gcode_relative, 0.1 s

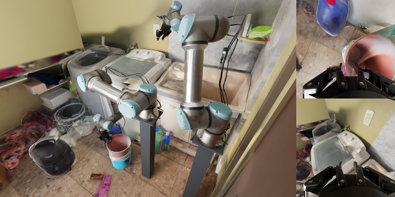R 534 397 1191, 32 52 -79, 84 -54 -2, 46. L -85 615 325, 2 -16 -99, 42 -90 16, 46. Camera -656 -177 1442, 71 42 -56, 51 -86 0

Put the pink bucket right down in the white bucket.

T2 G91 G1 X0.1 Y0.7 Z4.5 A0.0 B0.0 C0.0 S46.2
